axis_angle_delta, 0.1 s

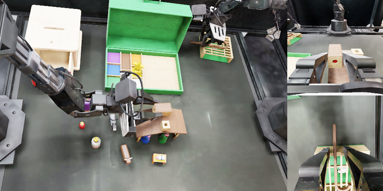R 328 -224 44, 2 16 -99, 99 -15 0, 24. L 15 9 116, 3 -99 -12, -100 -3 0, 28. Camera -260 191 700, 46 -21 -86, -10 -98 19

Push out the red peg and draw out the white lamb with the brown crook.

right position: -0.5 0.0 -0.3; rotation: -0.39 0.54 0.75 0.7; gripper: 2.4
left position: -0.1 0.1 -0.2; rotation: 0.91 -0.31 -0.28 0.3; gripper: 1.5
